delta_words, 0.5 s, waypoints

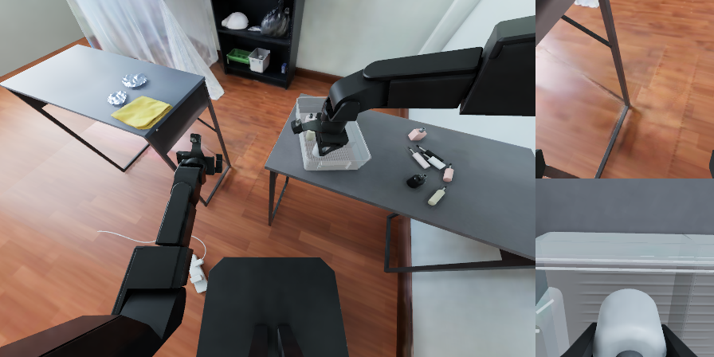R 165 400 336, -2 100 2, -2 -2 100, 34. L -233 511 393, -7 52 85, 99 13 0, 99. Base. Camera 439, 0 87 50, 100 -1 0

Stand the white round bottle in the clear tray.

R right 1 down 8 near 4 tipnear 1 close 7
